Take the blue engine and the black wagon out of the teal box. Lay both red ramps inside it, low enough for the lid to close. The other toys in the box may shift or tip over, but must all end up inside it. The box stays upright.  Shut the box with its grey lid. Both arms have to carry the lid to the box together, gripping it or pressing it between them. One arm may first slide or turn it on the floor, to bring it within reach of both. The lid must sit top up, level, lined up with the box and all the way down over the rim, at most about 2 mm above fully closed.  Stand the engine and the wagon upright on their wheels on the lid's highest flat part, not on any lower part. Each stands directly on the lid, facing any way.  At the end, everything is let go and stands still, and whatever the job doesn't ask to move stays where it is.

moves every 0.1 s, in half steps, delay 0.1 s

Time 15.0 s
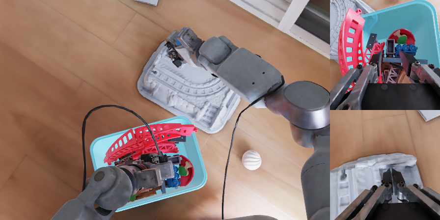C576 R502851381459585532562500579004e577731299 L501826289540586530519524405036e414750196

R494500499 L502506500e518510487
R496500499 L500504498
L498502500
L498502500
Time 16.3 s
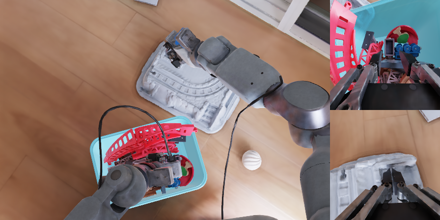C576 R501851380458585532561500579004e576731299 L503833290532590530517525405036e421755198

L510528502497498506500
L506524503
L505520507e536514488
L505516507e545516483
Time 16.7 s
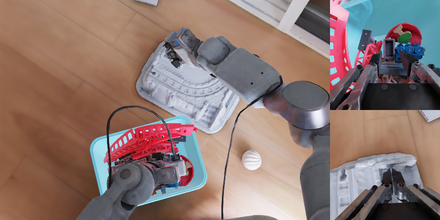C576 R501851380458585532561500579004e576731299 L505838291529591529516525405036e428759197

L502512500
L500512500
L503510505e532510489
L505512507e541512486
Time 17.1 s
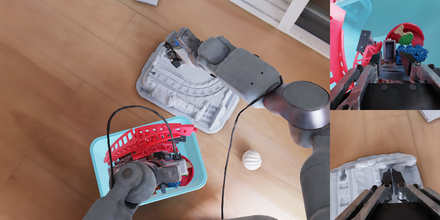C576 R501851380458585532561500579004e576731299 L506841292529591529516525405036e434761195

L504514501
L500510500
hold
L500500500500500502473
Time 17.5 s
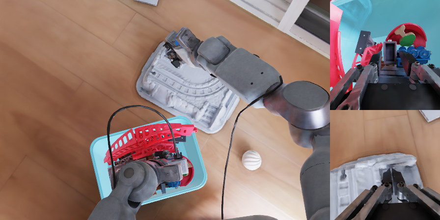C576 R501851380458585532561500579004e576731299 L506842293529591529517525405036e438762193

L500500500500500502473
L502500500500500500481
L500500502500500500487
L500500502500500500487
